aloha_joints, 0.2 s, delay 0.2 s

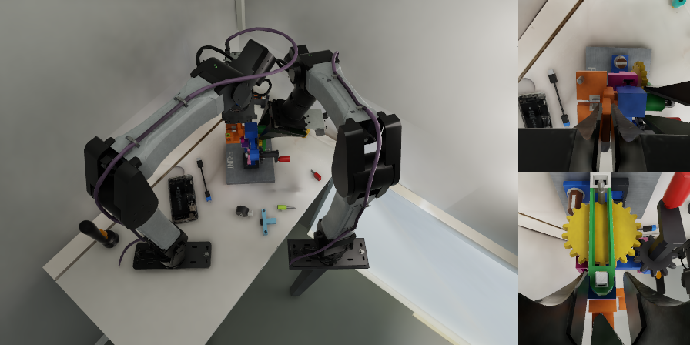R joints 14 95 82 -72 -21 102, 289 -39 162, -2 37 -93, -100 -5 0, 36. L joints -39 88 86 -61 -23 -36, 294 26 210, 57 3 -82, 5 -100 -1, 8. Camera -192 -8 837, 47 -2 -88, -2 -100 1
[-0.680, 1.539, 1.507, -1.063, -0.395, -0.628, 0.09, 0.237, 1.666, 1.428, -1.260, -0.370, 1.773, 0.42]

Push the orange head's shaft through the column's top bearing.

[-0.680, 1.539, 1.507, -1.062, -0.395, -0.628, 0.00, 0.230, 1.668, 1.428, -1.253, -0.363, 1.766, 0.43]
